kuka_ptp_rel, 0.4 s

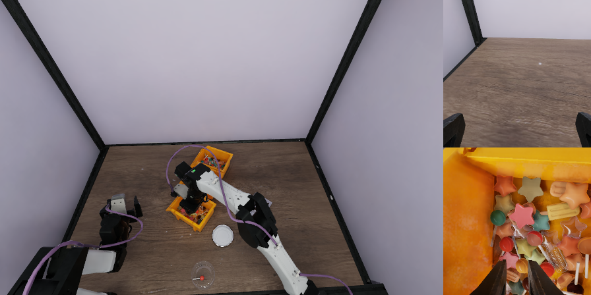R joints 43 140 127 -71 -15 -16, 331 69 50, -11 25 -96, 85 -48 -22, 17. L joints -4 89 13 62 -16 -2, 361 331 98, 95 21 -23, 20 -98 -5, 88. Camera -55 -30 873, 66 -5 -75, -5 -100 1

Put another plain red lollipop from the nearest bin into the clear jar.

R: PTP_REL {A1 -0.05, A2 0.28, A3 0.45, A4 -0.37, A5 -0.20, A6 -0.36}
R: GRIP(16.2)
L: GRIP(87.6)
